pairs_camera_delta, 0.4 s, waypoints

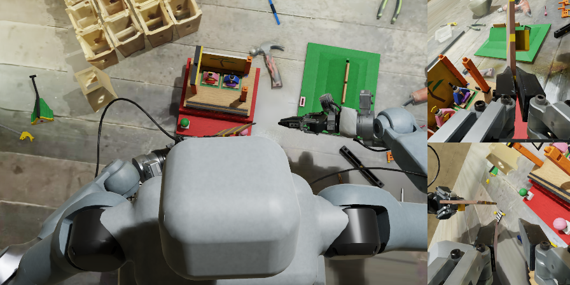R 197 -58 1299, -92 -4 39, 38 -36 85, 23. L 7 -16 1299, 84 -38 39, 34 93 17, 5. Camera 1544, 0 -17 -99

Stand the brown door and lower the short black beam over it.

R: position x=-84 y=+22 z=-21 rotation rx=+8.7 ry=+0.0 rz=+14.3 grip=-3 | L: position x=-37 y=-39 z=+12 rotation rx=-6.4 ry=+7.2 rz=-12.5 grip=-5
